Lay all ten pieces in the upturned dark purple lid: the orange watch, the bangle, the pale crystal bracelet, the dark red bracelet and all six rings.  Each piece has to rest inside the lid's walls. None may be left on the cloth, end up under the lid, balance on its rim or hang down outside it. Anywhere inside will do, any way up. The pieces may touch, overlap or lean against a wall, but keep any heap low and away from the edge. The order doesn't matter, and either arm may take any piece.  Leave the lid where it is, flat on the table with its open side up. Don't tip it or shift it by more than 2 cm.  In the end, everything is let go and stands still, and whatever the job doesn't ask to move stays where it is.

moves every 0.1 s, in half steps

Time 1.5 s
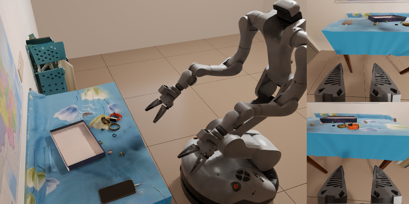C534 R495785624430565472461498592118e634725670 L539782517429564470462502593119e680725564 E500530

R504494506503498499500 L506490496499500502500 E499502
R506490511503496497500 L514480493498500504500
R507488514504494495500 L519478490498500504500
R507486514506492496500 L520482493498500504500
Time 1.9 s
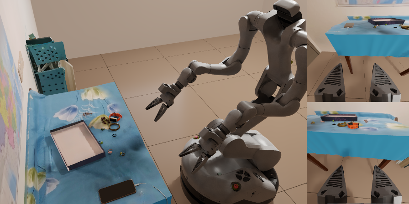C534 R497784627432568472459497591118e633725672 L541778515427561469462502593119e683725564 E500530

R505484513506492496500 L522480494498500504500
R505486513504494495500 L520480493500500504500
R504488506 L515488495
R504488506503496497500 L515490495499500502500
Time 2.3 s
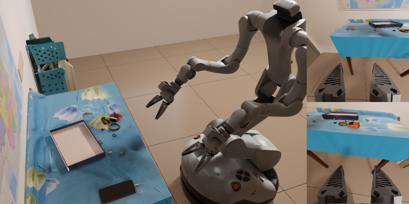C534 R498782629435571471455495589118e630725676 L544774514426559469462501593119e687726564 E500530

R507488509503494497500 L517484496498500504500
R506484511504492495500 L518480492498500506500
R508486512506492496500 L518476492
R505482513506494496500 L518476492498500506500
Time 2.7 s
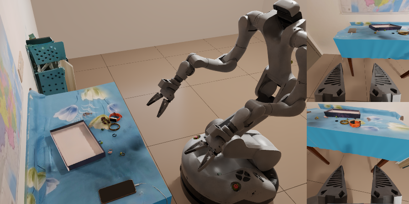C534 R500780632439574471451494587118e627724679 L547770512424556468462501592119e691726564 E500530

R507484514504494495500 L518478492
R507482514504494495500 L518478492498500506500
R506486511503494497500 L516480493
R505486509503494497500 L517482496500500504500
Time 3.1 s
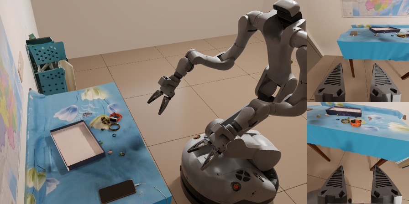C534 R501778635442576471448493585118e623724683 L550766511422554467462501592119e695726565 E500530

R508488512506494496500 L516478493500500506500
R507484514506492496500 L518478492
R507484514506492496500 L518476492498502506500
R506484517507494494500 L518476492
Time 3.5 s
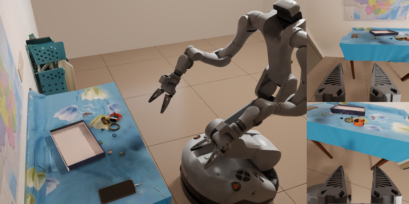C534 R504776635446578469443493582118e619722691 L554761509420551467462501592119e699725565 E500530

R501482529510496496500e433458589 L518476492498500506500
R498480536510496496500e440456577 L517476494
R494480536510496497500e456464555 L515482495498500504500
R492480531507496499500 L515482495498500504500
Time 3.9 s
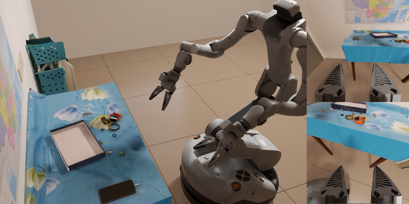C534 R506773639450582471439492579118e609715704 L557757507419548466462501592119e703725566 E500530

R501484520506494496500 L517478494498500506500
R504486521506494496500 L517474494498500506500
R501484524507496499500 L517476494498500506500
R504486521508494497500 L516474493498502506500
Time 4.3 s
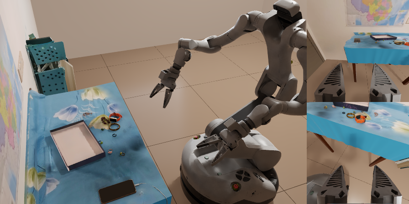C534 R507771642454584472436491577118e605711709 L560753506418545465461501592119e707725567 E500530

R502484520506494496500e471462534 L516474492498502506500
R498480525506496496500 L516474492498500506500
R496482520505496498500 L515478495
R510472534511488494500 L525462491499500508500
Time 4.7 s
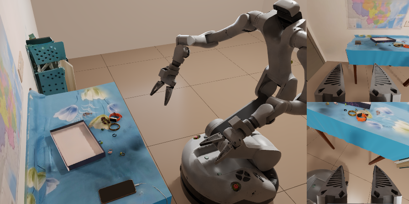C534 R510769645460587473431491572118e599703715 L564748504416542465461501592119e711724567 E500530

R525460549517480485500 L539446484497500512500
R503450557515486491500e449396555 L528464490497500507500
R481446546509492499500 L509488499
R491462527507494499500 L501496503
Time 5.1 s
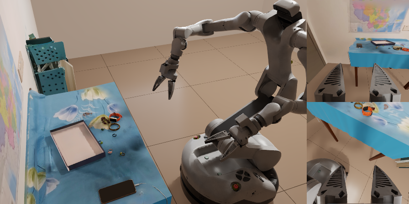C534 R514763653470592477423490563118e592687724 L568742502415538464461500592119e715723569 E500530

R503472525509492495500 L499498502
R502468522506492496500
R492468520504496500500
R499476519505494498500
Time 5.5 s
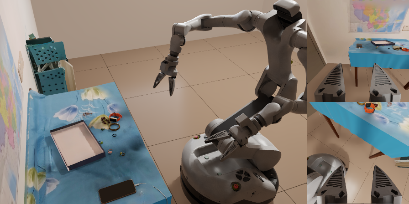C534 R517760657475595480420491559118e589679726 L568742502415538464461500592119e715723569 E500530

R505476519506492496500
R499468523506492496500
R498466521506492496500
R496464520507492499500
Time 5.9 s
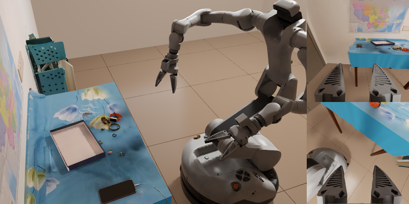C534 R520758661481597483416493553118e587672728 L568742502415538464461500592119e715723569 E500530

R490466513504494500500
R493468512503494499500
R501472518505494498500
R504472521506492496500
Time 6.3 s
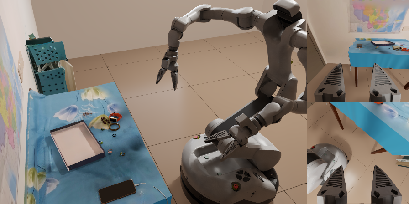C534 R522755665486598487413494548118e585665728 L568742502415538464461500592119e715723569 E500530

R497464518505492498500
R499466517506492496500
R497472512505494498500
R493470508503494499500
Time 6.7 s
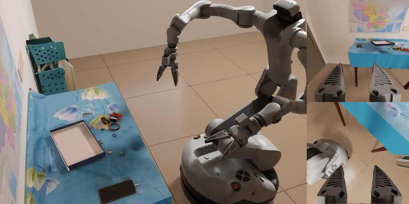C534 R523751669490599490410495544118e584659729 L568742502415538464461500592119e715723569 E500530

R501478513503492497500
R504478512505492498500
R503478510505494498500
R503480508503494497500e498468499
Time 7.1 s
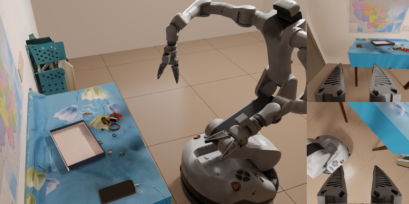C534 R526749673494600494408497539118e584655729 L568742502415538464461500592119e715723569 E500530

R501482509503496499500e499466502
R491474501500496500500
R495478502500496500500
R497486503502496501500
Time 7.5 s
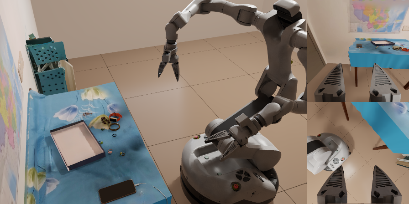C534 R526746674496600495407498536118e583651729 L568742502415538464461500592119e715723569 E500530

R500490504503496499500
R502490505
R498488504501496498500e498472499
R500492504e499468497
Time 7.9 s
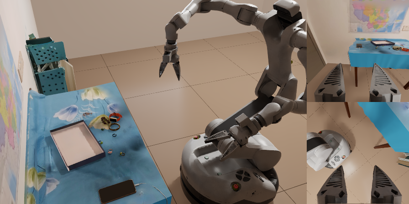C534 R528746676499600498406500534118e583648729 L568742502415538464461500592119e715723569 E500530

R489478495501496503500
R492482499
R498488504503496499500
R503492508
